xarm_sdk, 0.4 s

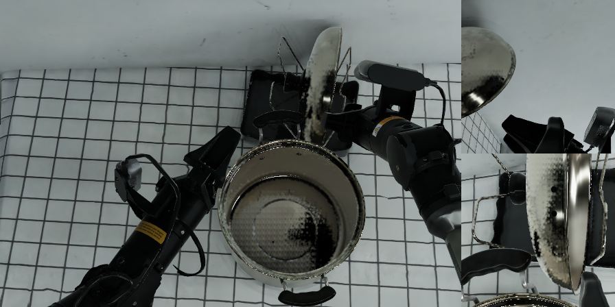R 429 -201 215, 58 14 -80, -10 -97 -23, 36. L 336 -4 327, 83 -55 -6, -3 -16 99, 68. Camera 15 -9 1085, 38 0 -92, -1 -100 0
right.set_servo_cartesian([428.5, -200.8, 214.7, -163.7, -33.1, -14.7])
right.set_gripper_position(304)
left.set_servo_cartesian([335.9, -4.1, 326.7, 93.7, -8.8, 55.8])
left.set_gripper_position(576)

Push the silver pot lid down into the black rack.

right.set_servo_cartesian([427.7, -203.0, 217.6, -164.2, -33.3, -14.5])
right.set_gripper_position(305)
left.set_servo_cartesian([336.0, -3.9, 326.7, 93.7, -8.7, 55.8])
left.set_gripper_position(585)
